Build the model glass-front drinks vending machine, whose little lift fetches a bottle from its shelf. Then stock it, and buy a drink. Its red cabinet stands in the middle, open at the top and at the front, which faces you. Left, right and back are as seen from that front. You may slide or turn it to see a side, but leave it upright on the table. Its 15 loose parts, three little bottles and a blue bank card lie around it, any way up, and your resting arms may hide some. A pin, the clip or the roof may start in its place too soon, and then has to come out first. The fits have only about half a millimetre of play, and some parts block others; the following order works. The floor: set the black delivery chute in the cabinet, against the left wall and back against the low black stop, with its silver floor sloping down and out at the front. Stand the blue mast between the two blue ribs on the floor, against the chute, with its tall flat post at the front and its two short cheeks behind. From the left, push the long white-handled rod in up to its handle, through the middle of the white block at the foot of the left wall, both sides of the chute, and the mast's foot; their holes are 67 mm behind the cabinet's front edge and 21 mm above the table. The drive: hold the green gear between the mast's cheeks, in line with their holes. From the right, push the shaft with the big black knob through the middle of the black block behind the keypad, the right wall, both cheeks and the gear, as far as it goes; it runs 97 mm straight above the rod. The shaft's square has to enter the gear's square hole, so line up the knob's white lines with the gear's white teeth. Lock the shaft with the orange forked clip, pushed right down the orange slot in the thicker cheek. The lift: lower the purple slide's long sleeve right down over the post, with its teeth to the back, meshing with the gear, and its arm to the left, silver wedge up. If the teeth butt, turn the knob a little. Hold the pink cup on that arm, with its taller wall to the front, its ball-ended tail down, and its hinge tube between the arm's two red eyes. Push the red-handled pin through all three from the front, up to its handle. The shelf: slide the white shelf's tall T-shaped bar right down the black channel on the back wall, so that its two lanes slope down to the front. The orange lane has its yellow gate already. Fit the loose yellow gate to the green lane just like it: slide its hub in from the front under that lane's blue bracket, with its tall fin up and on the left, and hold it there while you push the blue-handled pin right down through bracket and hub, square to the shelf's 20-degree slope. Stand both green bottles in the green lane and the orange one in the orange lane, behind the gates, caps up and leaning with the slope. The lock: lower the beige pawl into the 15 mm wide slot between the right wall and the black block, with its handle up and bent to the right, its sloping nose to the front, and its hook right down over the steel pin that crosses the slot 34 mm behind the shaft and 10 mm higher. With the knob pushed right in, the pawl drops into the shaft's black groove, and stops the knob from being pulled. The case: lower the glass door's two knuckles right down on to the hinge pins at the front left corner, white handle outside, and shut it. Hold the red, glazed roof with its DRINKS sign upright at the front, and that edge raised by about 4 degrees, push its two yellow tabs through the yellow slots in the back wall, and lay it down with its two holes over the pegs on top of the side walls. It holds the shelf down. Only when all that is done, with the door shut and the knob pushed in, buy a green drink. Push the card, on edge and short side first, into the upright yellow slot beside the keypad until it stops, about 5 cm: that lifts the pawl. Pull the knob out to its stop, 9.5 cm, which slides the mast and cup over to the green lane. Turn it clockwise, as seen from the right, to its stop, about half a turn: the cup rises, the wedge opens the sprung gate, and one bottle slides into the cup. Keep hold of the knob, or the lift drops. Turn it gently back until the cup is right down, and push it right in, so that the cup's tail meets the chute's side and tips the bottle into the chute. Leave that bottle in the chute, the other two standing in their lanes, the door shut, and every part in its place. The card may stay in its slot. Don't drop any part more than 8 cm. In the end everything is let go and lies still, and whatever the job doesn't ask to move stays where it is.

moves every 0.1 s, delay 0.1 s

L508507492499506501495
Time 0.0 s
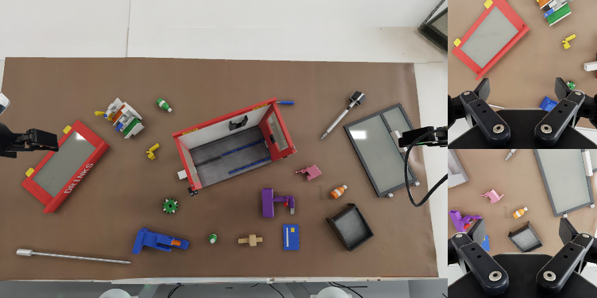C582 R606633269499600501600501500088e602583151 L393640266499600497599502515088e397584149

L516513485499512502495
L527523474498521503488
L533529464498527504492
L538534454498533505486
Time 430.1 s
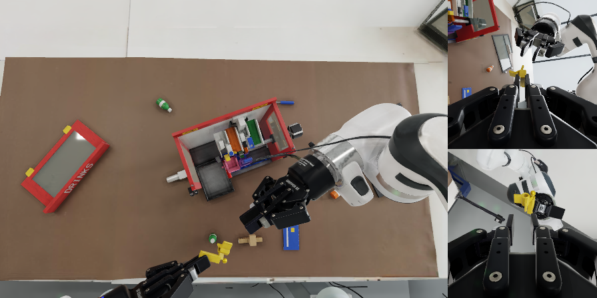C582 R507613228418502442529414457023e596585157 L489609216583537542543410494009e352600113

R505501501
R504501501
R504500501
R504500501
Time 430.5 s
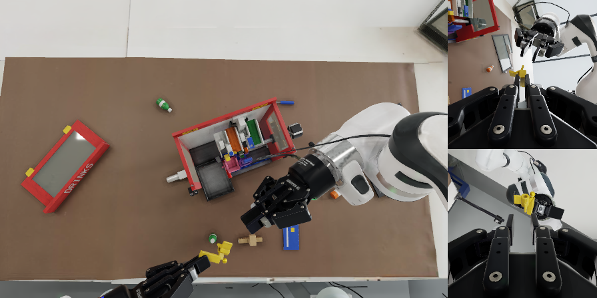C582 R508613228419501442529414458023e596585158 L489609216583537542543410494009e352600113

R504500501
R504500501
R504500500
R503501501
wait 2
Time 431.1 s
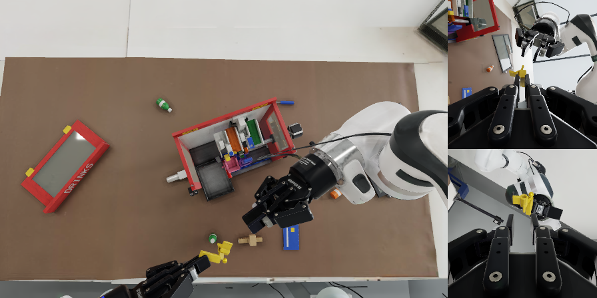C582 R508613228419501441530414458023e596586158 L489610216583537542543410494009e352600113

hold
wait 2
R511503502507495500500
R521506504513489501500
R534510508521482502500
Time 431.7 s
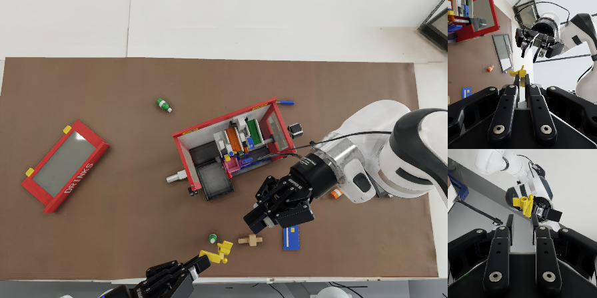C582 R510614228421503439531415457023e596586160 L489610216583537542543410494009e353600113

R541513514527477502500
R548517518532472503506 L506504507506504505491
R552519521535469503506 L511509513511508509491
R554519522538467503508 L519517522518513516491
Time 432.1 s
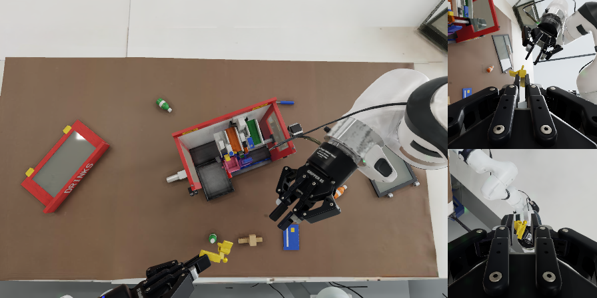C582 R525618229437520425544430444026e594590169 L490610216583537542544411492009e353599114

R554518523539466503500 L527522528523517521491
R554517522540466503500 L535530534528522525491
R554515521540466503500 L540535538531524528491
R553513520539466504500 L543543540533526530491
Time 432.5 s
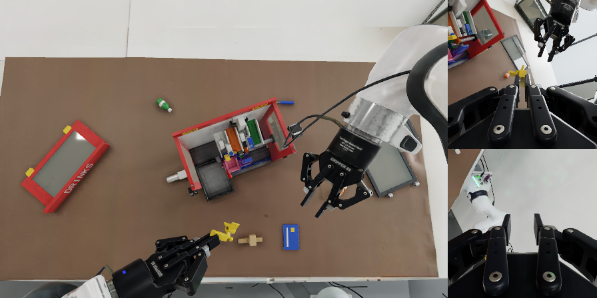C582 R544626234463550422566455440031e593596179 L495617225580545539558426467009e359594123

R552512518539466504500 L544547540534526531491
R550512516539465505506 L543553540535526531491
R548513514540466505506 L543556541536526530491
R548513509540465506508 L541560541535525529491
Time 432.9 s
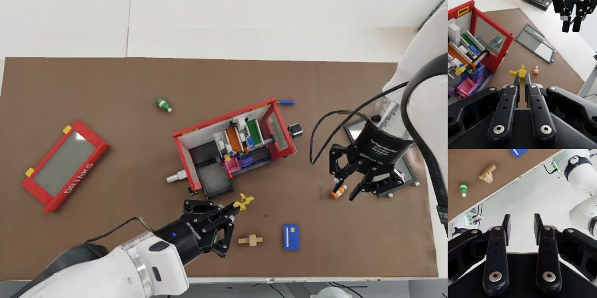C582 R563631243488578439586478455034e593594176 L505633237573558536564462433009e372587138

R550516502539465506500 L541562540535525528491
R549518496537467506500 L540564539534524528491
R546521492535468505500 L539563537533523526491
R529519486524478504500 L530543527525517519491
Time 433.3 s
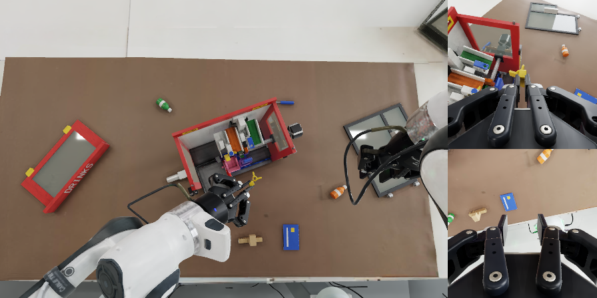C582 R581633251501596472598494482039e597585157 L514653248564566539550503413009e391585149

R523519485520481504500 L522532523519512514491
R512516487513488503500 L516518519516509509491
R515516495515487503500 L510515521515509509491
R509513496511490503500 L509516519514509508491e561509477
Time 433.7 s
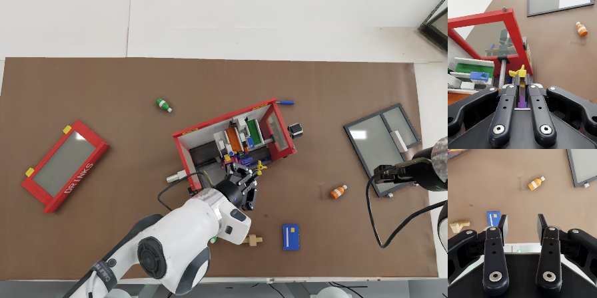C582 R589636249502600492600498500039e603582139 L520665256560568543537524410009e411586150

R505510495508493502500 L502514526512507507491e553510484
R501507493505496502500 L495514533508504507491
R498504494504497502500 L492511529504502505491
R497504496504498502500 L493506519502501503491
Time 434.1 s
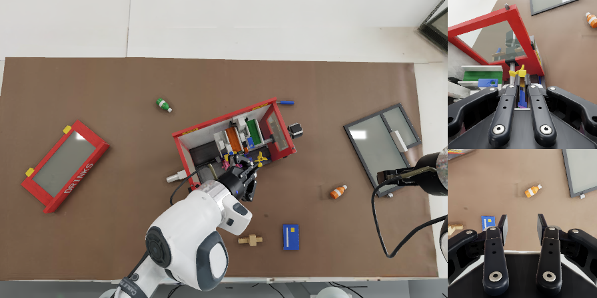C582 R591638249501600496600499504039e605582135 L520668262559567546531534411009e422588147

R497504496504498502500 L498501507
R497504496504499502500 L502500499
R497503495504499502500 L503500497
R497503495504499501500 L502501497
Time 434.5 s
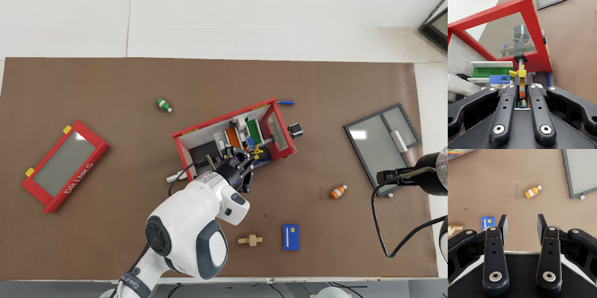C582 R591638249501600497600499505039e605582134 L519669266557568547531535412009e425589147

R497503494504499501500 L502501497
R497503494503499502500 L502501497
R497503494503499502500 L502501497
R497503494503499502500 L501501498
R497503494503499502500 L501501498
R497503494503499502500 L501501498
R497503494503499502500 L501501498
R497503494503499502500 L501501498
R497503495 L501501498
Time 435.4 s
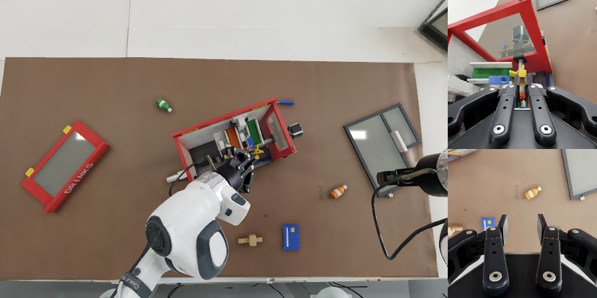C582 R591638249501600498600499505039e605582133 L519669266557567547531535412009e425589147

R497502496 L501501498
R497502498
R497502500
R496502501
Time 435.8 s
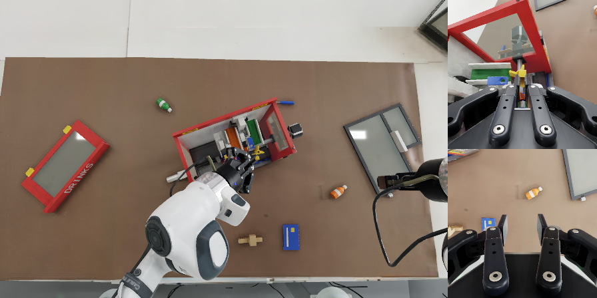C582 R592638248500600500600500505039e606582130 L519669265558567546530535411009e425589147

R496502501
R497502501
R497501501
R497501501
R497501501
R497501501
R497501501 L497500499
R497501501 L494501499501500499491
R497501501 L494501499
R497501501 L491500499
R497501501 L489500499501499499491
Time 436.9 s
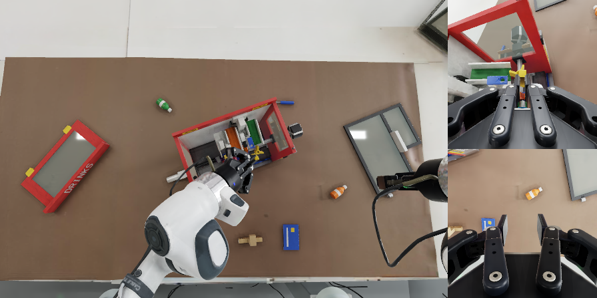C582 R591639248500600500600500506039e606582130 L519669265558567546529536411009e425589147

R497501501 L489499499
R498500501 L489499499
R498500500 L490499499
L491498499
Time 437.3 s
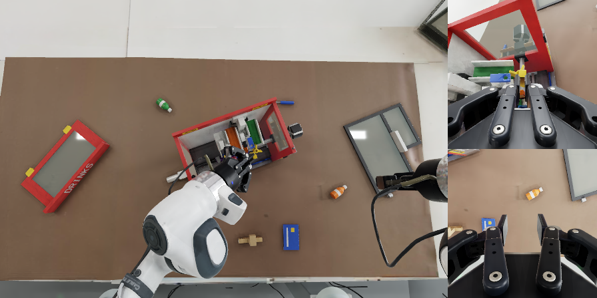C582 R591639248500600500600500506039e606582130 L518669266558567547530536412009e425589147

L492498498
L493498497
L494498496
L494498496
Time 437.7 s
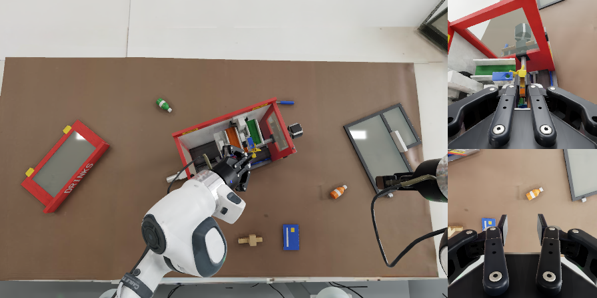C582 R591639248500600500600500506039e606582130 L517669267558566547530537412009e425589147

L494498496
L495499496
L496500496
L498500497
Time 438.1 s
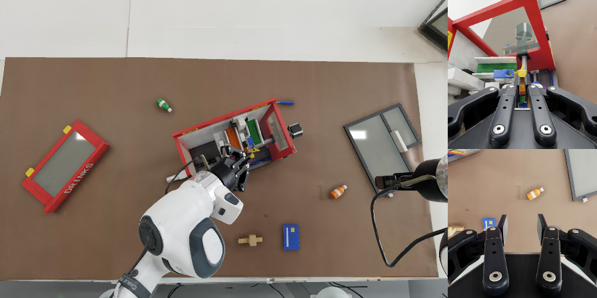C582 R591639248500600500600500506039e606582130 L516669267558566548531536412009e424588148

L500500497
L500500498
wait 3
L500499499
hold
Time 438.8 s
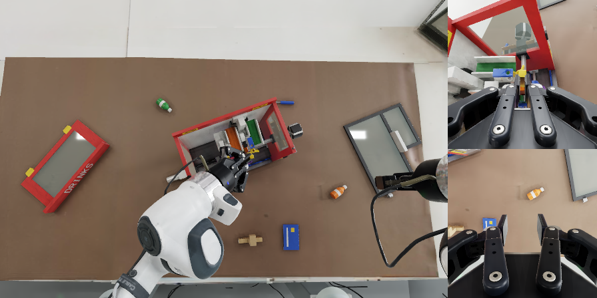C582 R591639248500600500600500506039e606582130 L515669266558566548531536412009e422588148

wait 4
L499500502
L498499505
L497498507
L496497510
L497496511
L498495512
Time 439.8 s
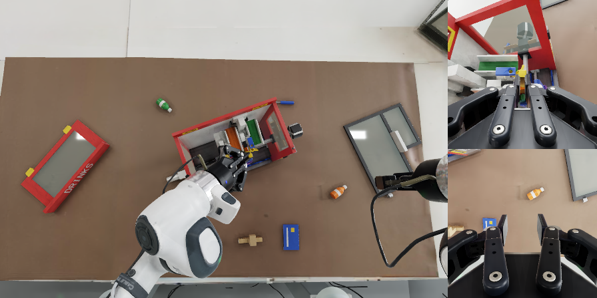C582 R591639248500600500600500506039e606582130 L514669267558566548532536412009e422588148

L499496510
L501497508
L502497506
L502498506
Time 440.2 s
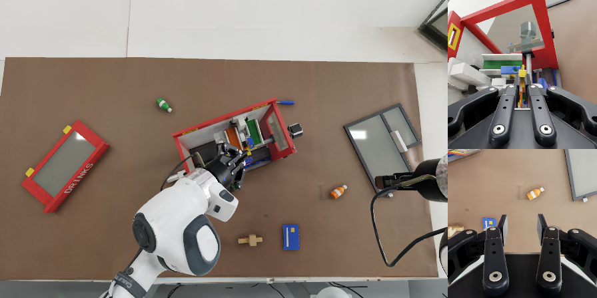C582 R591639248500600500600500506039e606582130 L513668269558565548532536412009e422588149

L502498506
L502498506
L502498506
L502498506
L502498506
L502498505
L502499504
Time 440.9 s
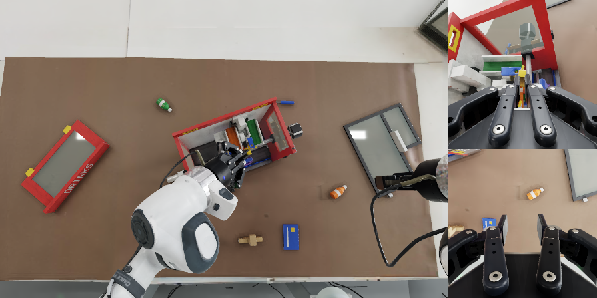C582 R591639248500600500600500506039e606582131 L514668269559566547531535412009e422588149

L502500504
L502500503
L502500503
L502500503
L502500503
L502500503
L502500503
L502500503
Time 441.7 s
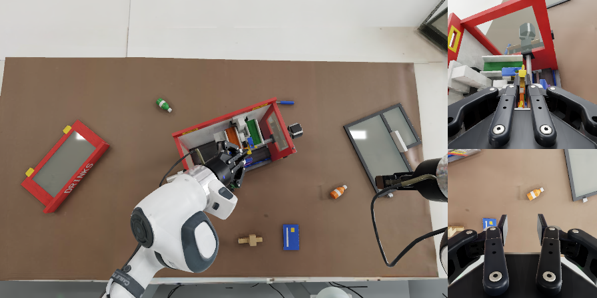C582 R591639248500600500600500506039e606582131 L514667269559566546530535411009e422588149

L501500502
hold
hold
hold
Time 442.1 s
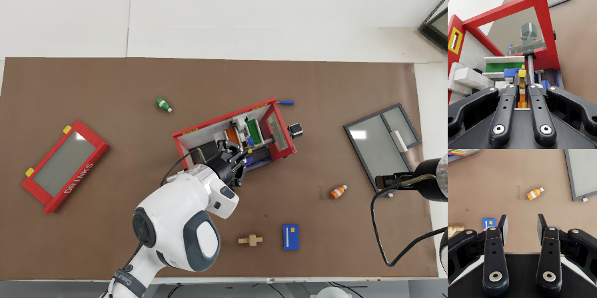C582 R591639248500600500600500506039e606582131 L514667270559566547530537412009e423588149

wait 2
R498509510502495502500
R495518519504490504500
R492531533508483507500
R490542542510478509500
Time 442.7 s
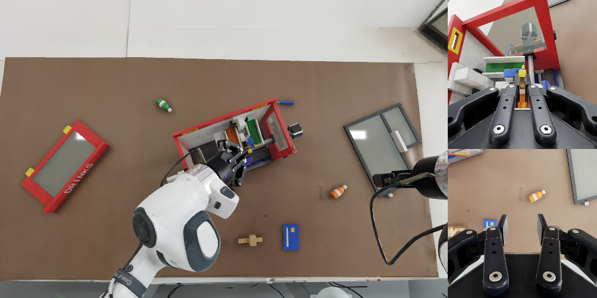C582 R590640251497600501599503510039e606582132 L514667270559566547530537412009e423588149

R488552548512473510500
R487558551514470511500
R485560553515468512500
R485560554516468512500
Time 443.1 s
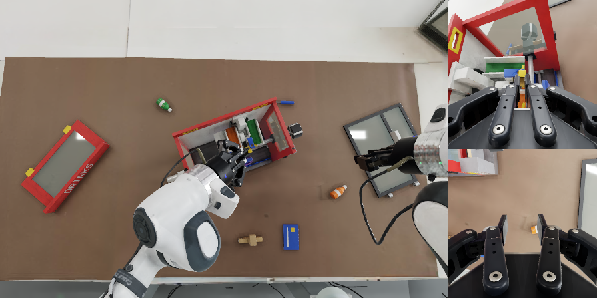C582 R586654266484598510593512535039e605582140 L514667270559566547531536412009e423588149

R486559555516468512500
R486558556516468511500
R487558557516468511495
R487556560516468510495
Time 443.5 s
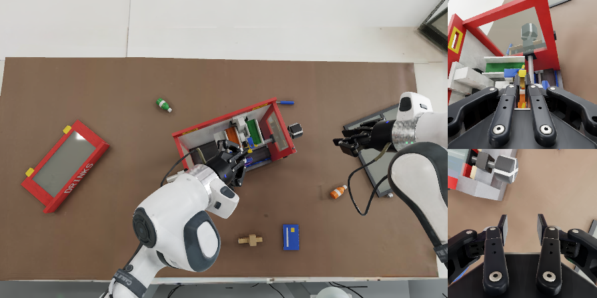C582 R580672281464592515574518565039e601585154 L514667270559566547531536412009e423588149

R487555564517469510494
R489556566517469510500
R489557565516468510500
R488557564515468511500
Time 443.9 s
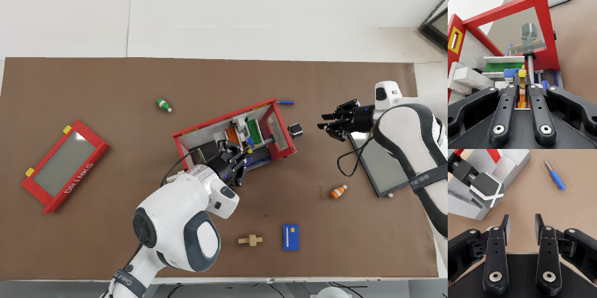C582 R575688297447583516548514587033e596594175 L514667270559566547531536412009e423588148

R488552561515470511500
R488548558514472511500
R490540551512475509500
R490533545511478508500
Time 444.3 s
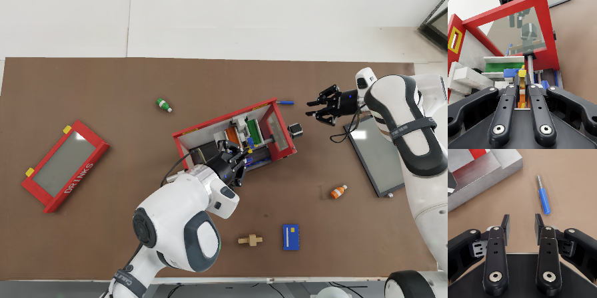C582 R572705312434575508519506598033e597611196 L514667270559566547531536412009e423588148

R494519533508485506500
R496508522506491504500
R498500512504496502500
R499494506504497501500
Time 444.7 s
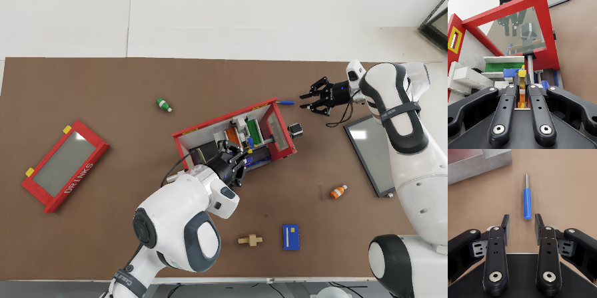C582 R570713321429571503505501600033e601626206 L514667270558566547531536412009e423588148

R499493502503498501500
R499495501503498501500
R500497500
R500497499
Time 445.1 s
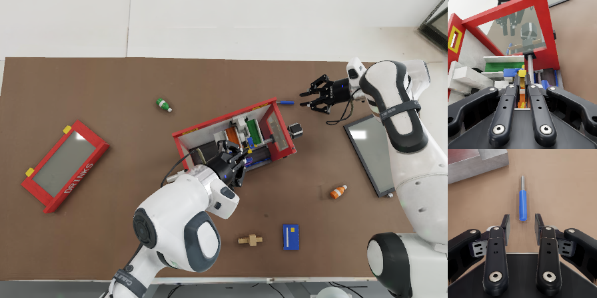C582 R570712322429570503504500600033e601627207 L514667270558566547531536412009e423588148

R500497499
R500497499
R500497499
R500497499
R500497499
R500498499
R500498499
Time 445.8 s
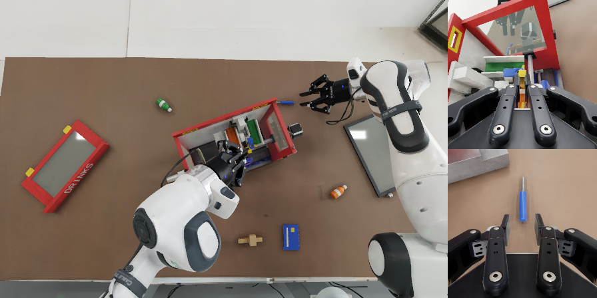C582 R570712322428570503503498600033e601627207 L514667270558566547531536412009e423588148

hold
hold
hold
R501501498
